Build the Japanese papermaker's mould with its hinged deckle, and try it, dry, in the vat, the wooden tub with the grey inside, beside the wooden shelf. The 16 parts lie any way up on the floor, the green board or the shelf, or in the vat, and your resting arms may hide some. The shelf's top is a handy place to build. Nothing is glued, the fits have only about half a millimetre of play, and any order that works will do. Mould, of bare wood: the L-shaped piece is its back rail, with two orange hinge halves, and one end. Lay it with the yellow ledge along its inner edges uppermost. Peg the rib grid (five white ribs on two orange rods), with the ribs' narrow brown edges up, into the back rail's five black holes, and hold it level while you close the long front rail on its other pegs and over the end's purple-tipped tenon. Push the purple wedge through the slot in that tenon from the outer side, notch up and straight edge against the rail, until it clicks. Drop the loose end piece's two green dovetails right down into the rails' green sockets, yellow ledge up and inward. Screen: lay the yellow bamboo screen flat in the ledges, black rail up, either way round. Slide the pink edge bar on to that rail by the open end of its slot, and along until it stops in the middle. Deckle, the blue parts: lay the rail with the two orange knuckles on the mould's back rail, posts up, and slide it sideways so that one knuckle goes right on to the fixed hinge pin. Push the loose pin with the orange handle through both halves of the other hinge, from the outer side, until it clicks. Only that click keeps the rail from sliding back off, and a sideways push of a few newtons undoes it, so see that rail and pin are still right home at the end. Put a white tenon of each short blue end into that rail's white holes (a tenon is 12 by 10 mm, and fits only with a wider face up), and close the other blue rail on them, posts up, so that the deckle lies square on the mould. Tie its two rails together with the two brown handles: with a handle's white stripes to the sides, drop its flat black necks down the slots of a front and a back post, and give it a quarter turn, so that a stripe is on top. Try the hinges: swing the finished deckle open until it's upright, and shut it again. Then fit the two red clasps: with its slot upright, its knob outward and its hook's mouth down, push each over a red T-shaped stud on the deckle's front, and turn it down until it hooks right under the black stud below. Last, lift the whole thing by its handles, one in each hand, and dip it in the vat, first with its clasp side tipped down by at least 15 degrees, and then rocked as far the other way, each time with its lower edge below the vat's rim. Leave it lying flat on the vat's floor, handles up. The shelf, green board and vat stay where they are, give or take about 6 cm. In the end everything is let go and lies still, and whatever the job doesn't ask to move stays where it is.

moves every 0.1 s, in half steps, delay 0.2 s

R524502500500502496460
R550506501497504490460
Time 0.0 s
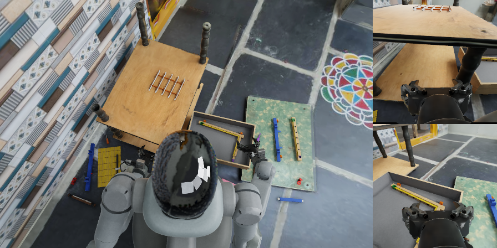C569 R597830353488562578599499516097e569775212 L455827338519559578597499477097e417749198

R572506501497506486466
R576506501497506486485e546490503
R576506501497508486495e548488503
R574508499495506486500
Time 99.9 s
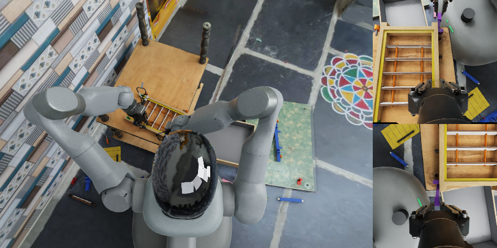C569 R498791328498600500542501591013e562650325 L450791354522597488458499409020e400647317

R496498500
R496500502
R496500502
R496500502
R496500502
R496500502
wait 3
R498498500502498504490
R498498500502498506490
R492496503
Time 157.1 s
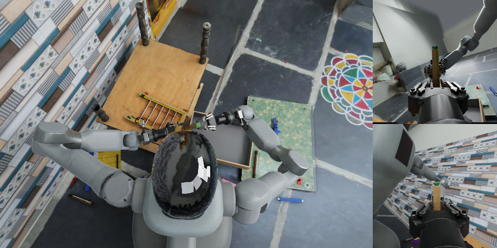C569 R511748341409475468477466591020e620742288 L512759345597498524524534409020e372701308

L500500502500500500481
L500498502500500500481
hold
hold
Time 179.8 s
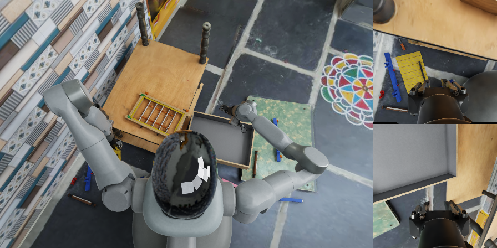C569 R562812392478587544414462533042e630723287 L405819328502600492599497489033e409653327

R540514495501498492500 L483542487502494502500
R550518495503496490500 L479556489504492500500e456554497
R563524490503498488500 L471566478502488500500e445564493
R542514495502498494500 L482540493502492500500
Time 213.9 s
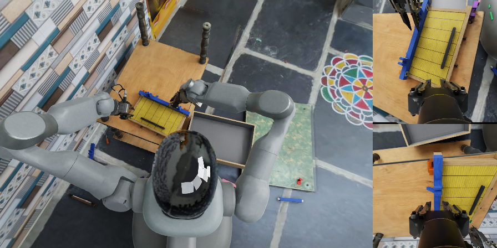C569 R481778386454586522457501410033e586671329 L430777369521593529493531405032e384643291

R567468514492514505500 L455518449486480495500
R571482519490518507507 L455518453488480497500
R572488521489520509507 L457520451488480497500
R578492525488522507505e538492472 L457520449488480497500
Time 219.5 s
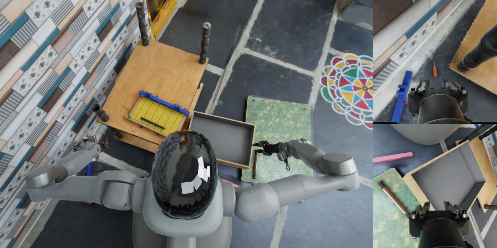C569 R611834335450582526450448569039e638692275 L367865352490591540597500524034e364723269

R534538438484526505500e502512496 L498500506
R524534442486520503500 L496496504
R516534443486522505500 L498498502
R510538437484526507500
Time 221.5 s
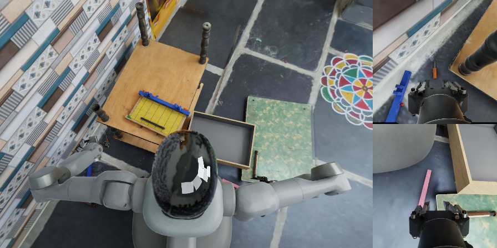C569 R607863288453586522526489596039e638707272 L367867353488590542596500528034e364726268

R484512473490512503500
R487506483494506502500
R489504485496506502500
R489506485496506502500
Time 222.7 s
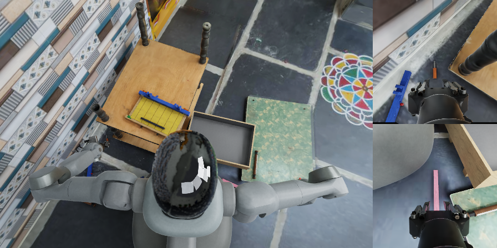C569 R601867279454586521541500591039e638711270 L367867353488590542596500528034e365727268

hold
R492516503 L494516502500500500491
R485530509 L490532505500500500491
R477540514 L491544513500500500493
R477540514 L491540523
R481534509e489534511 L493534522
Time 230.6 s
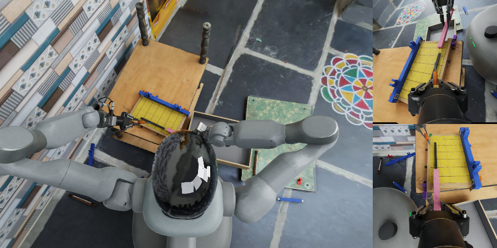C569 R504782337454586522544501590018e617673307 L444774359559576526487541410013e377648283

R504506498 L502496530512512501490
Re480470503 L500498526510510501490
Re474462506 L501498520508506499490
L501500516506504500490
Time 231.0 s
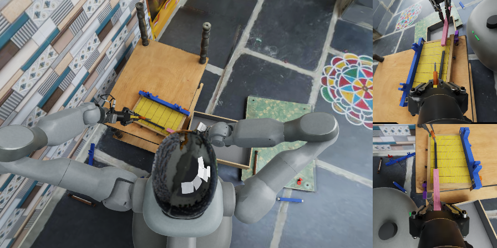C569 R504782337454586521544501590018e614668308 L445774364560575527479548415013e376651285

L501502516506506502490
L503504518508508501490
Re482474503 L503504516508508501490e486524501
Re478472503 L501502512506504500490e488518497
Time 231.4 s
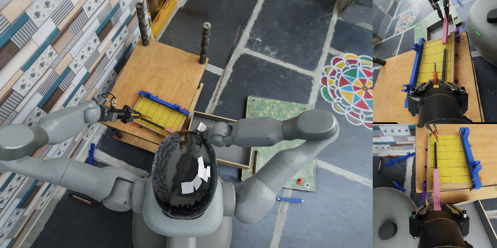C569 R505783337455587521544500590018e611664308 L445774367561574528474552418013e375654286

L499500508
hold
hold
hold
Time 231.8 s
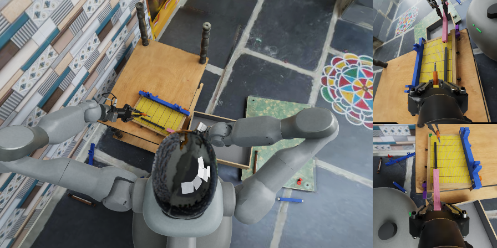C569 R505783337455587521543500590018e608661309 L446775369562573529472555421013e373656286

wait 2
R496502502
R492506505
R490510507
R490510507502500502490
R488510505
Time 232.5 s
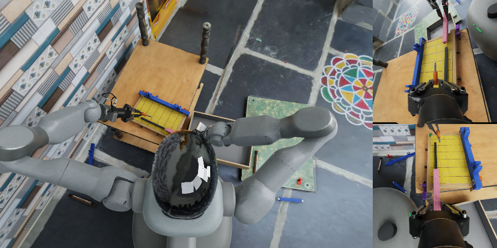C569 R504783337455587521543500590018e608661310 L445775369562573529472555421013e373656286

R490510505
R494506502
R498502502
hold
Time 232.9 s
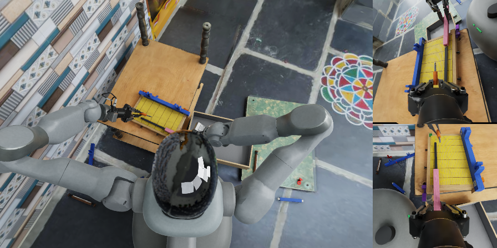C569 R502785338454586522543500590018e606662312 L445775369562573529472555421013e373656286

hold
R496502502
R494502504
R490500505
R488500505
R488500507
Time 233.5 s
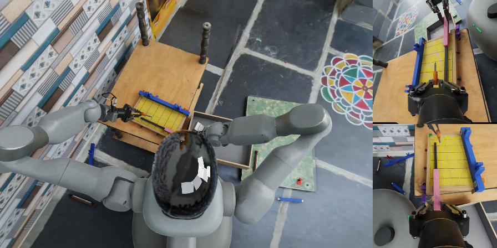C569 R501785339454586522544500590018e605663313 L445775369562573529472555421013e373656286

R488500507
R488500507
R488500505
R492500505
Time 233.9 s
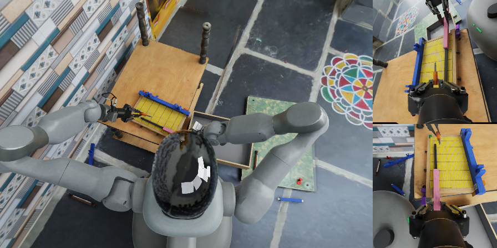C569 R499785340454586522543500590018e603663315 L445775369562573529472555421013e373656286

R496500502
hold
hold
hold
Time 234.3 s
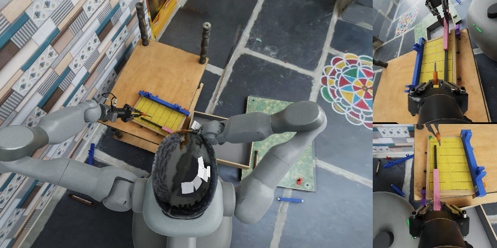C569 R498785340454586522543500590018e601663317 L445775369562573529472555421013e373656286

R479500509
R455500521
R444500528
R444500528
R446498528
R446498526
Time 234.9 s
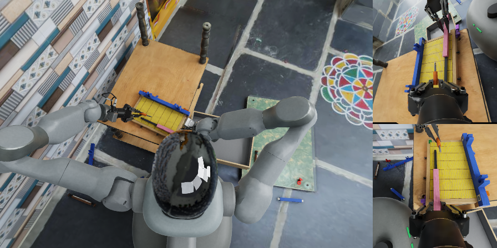C569 R488786345454586522544500590018e594664322 L445775369562573529472555421013e373656286

R444500528
R442500528e462522526
R444500528e465526524
R444498526
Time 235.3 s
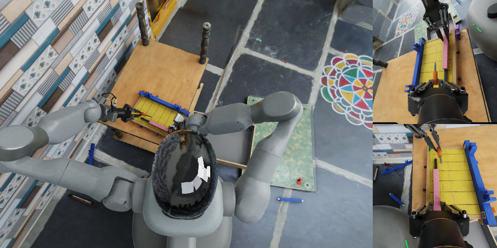C569 R477786350454586522544500590018e584666328 L445775369562573529472555421013e373656286

R446500526
R450500525
R465500516
R471500512e487518511
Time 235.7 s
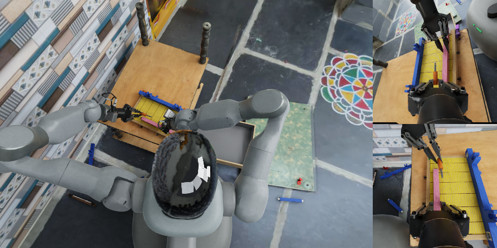C569 R468786355454586522544500590018e578670331 L445775369562573529472555421013e373656286

R473500512e489520509
R475498512
R481500509
R484500507
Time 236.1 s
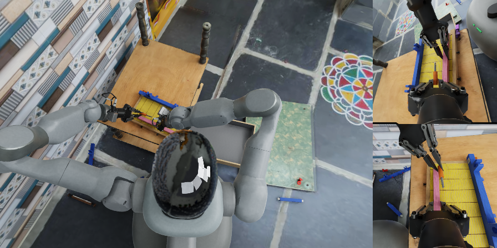C569 R461786358454586522544500590018e573673334 L445775369562573529472555421013e373656286

R488500505
R490500503
R490500503
R488500503
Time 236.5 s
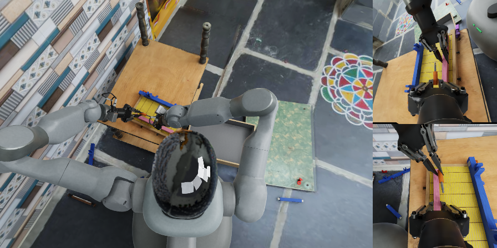C569 R459786359454586522544500590018e570673335 L445775369562573529472555421013e373656286

R488500505
R492500503
Re504508502
Re506508502
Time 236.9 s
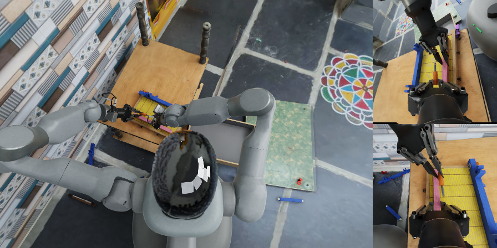C569 R457786360454586522544500590018e569674335 L445775369562573529472555421013e373656286

hold
hold
hold
R500498500
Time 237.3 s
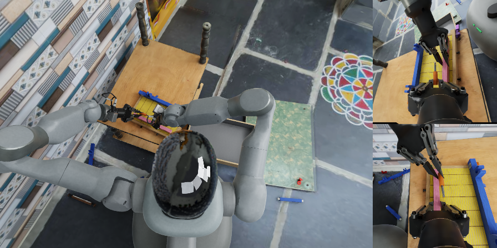C569 R457786360454586522544500590018e569675335 L445775369562573529472555421013e373656286

R502498500
R502498500500500502514
R502498500500500502514
R502500498500500500512
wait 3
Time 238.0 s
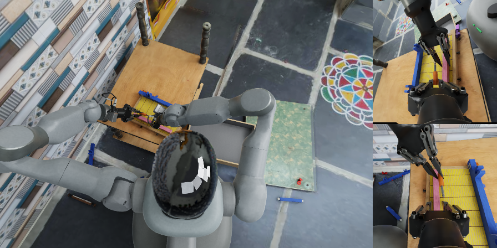C569 R457785360453586522544500590030e570675335 L445775369562573529472555421013e373656286

hold
R514480493
R523458490
R514444505497508508500 L489496523498502502490
R503444516493516514500 L479492545496504504490
R490466529491518517469 L468486566498504506490
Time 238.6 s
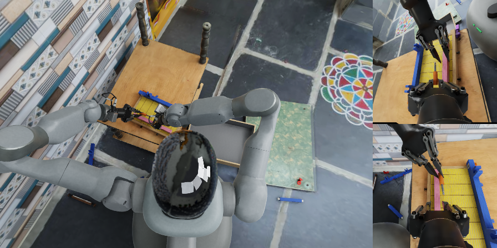C569 R459780359453586522544501590031e573672334 L445775369562573528472554421013e373657287

R478484535493518516469 L464488568496502506490e504516534
R476496534491520517480 L462488571496502504490e504520538
R487496523495512508500 L479490547
R488498525495512508500 L475488546500502504490
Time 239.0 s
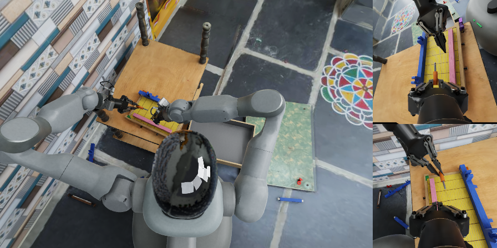C569 R456775363447581523554512583001e577674333 L440773380560576524468550420013e375658293

R482500531493516512500 L471484550496504504490
R478504535493518514500 L462478569498502506490e510516535
R486502525497512510500 L473486548e495526516
R488504525495512508500e504538506 L475482548500500502490
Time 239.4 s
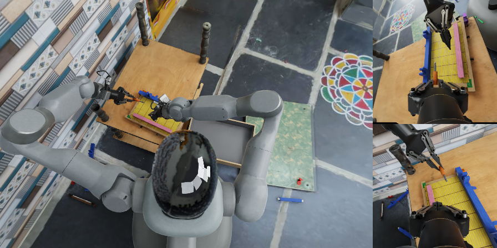C569 R452775369442577525562522575000e578679334 L433770391558579520464547419013e378659301

R482504531493516512500e506550508 L471480554496502504490
R480504539491520515500 L462476569498502506490
R490502527495514508500 L473484548e499526520
R488504527495512508500 L477502550498500506490e500538526
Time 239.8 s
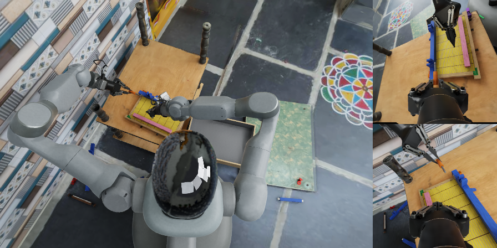C569 R449776374439574527567531567000e578687336 L429766401557580518462545419013e381662308

R482506529493516512500e502554504 L482510561496500504490
R480510537491520515500e502564504 L479508576498500506490
R488504525495512510500 L481506549
R497516516498506504500 L492526535496500500490e508546532
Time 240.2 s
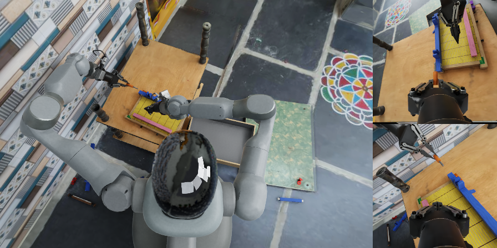C569 R446778379436571530571540558000e578694336 L425768412554582516460542418013e384669316

R499528508 L504546528494502498490e510562537
R498534504e500542498 L504548530496500498490
R498528504498502502500e504542498 L504534526496500498490
R500516504 L501520516
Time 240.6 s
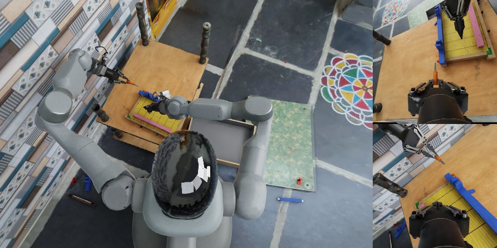C569 R445782381436570531572541556000e577700337 L424775418555583513460540417013e388676324

R505504508 L500518506e492530501
R502500506 L504518500e486530493
R502500504 L508518497
R502500504e506518498 L510516497
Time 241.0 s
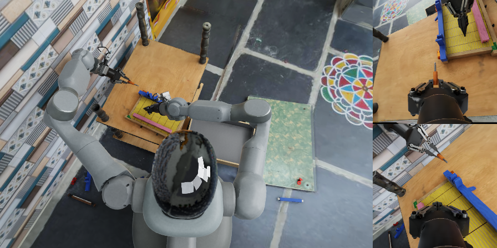C569 R445784381435570531572542555000e578704336 L424779420554583512460538417013e390681327

R502500504e506520498 L508516497
R502500504 L506516496e492522497
R502498506 L506516496e490526495
R504500504 L508512497
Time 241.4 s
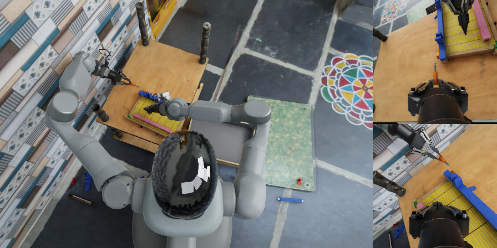C569 R445784381435569531572543555000e578706336 L424783419555583512460539417013e389684327

R504502504 L508506497
R502502504 L506502500
L504500500
hold
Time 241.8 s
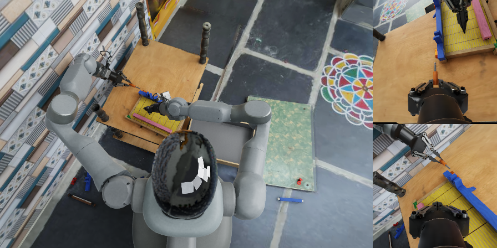C569 R445784381435569531572543555000e578707336 L425785419555583512460539417013e388687326

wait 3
R500506500 L506502498
R500512500 L510506493
R500516500 L509508491
R500516498 L509506491
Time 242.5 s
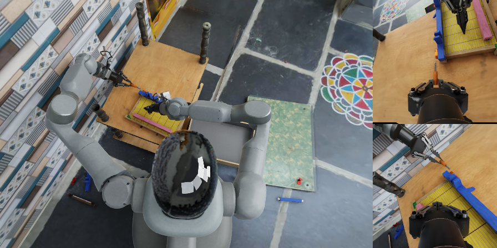C569 R445784382435569531572542555000e578707336 L426785419555583512460539417013e387687326

R498512498e502522496 L507506492e487514491
R498510498e502524496 L509506491e485516489
R500506500 L513506491500500500490
R504508502 L513506491
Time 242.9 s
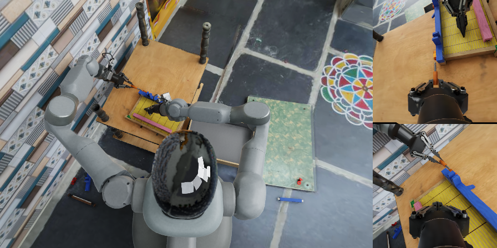C569 R444787381435569531572543555000e578710336 L427787417555583512460539417013e386688324

R504508502 L508502495
R504508502
R504508500
R504508500
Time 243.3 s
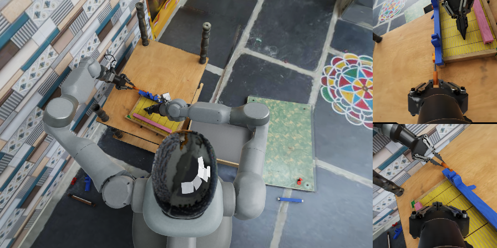C569 R444787382435569531571543555000e578711335 L429788416554583512460539417013e385689323

R504508500
R506508500
R504508500
R504508500
R506508500 L500500500
R506508500 L502500498500500502490
R504508500 L506500496
R504508500 L510500495
R506508500 L510502493
R506508500 L510500493e492512493
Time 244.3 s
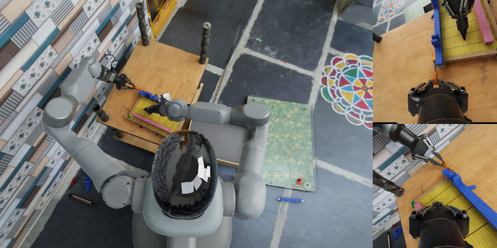C569 R444787382435569531571543555000e578711335 L430788415554584512460538417013e384688323

R504508500 L514500493e492514493
R504508500 L518500493
R506508500 L514502493
R506508500 L512500493
